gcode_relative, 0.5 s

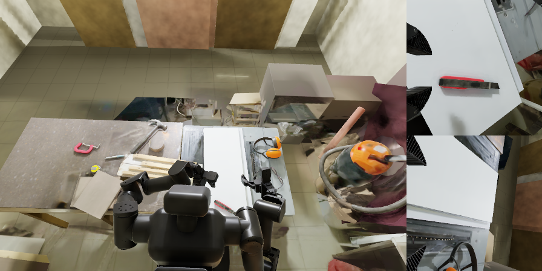R 372 -336 188, 78 21 -59, 26 -97 0, 105. L 282 -103 125, -19 -46 -87, -92 39 0, 47. Camera -148 -43 1357, 55 -1 -83, 2 -100 2

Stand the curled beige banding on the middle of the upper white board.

T2 G91 G1 X85.2 Y100.1 Z-5.2 A-0.2 B0.3 C18.2 S47.8
